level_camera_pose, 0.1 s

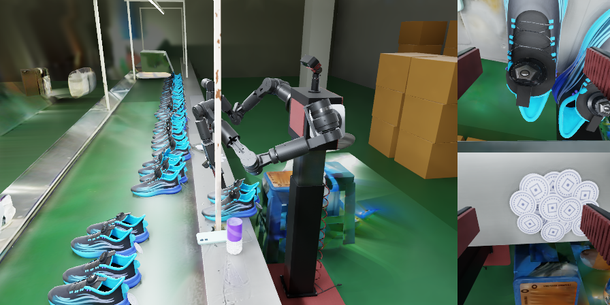R -120 699 2145, -2 100 0, -12 0 99, 86. L -34 691 1447, 28 96 -4, -28 12 95, 86. Camera 847, 0 34 94, 100 0 0
R470675786498600500488500599086 L492673612528596496472512595086

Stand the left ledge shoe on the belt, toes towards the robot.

L493675612
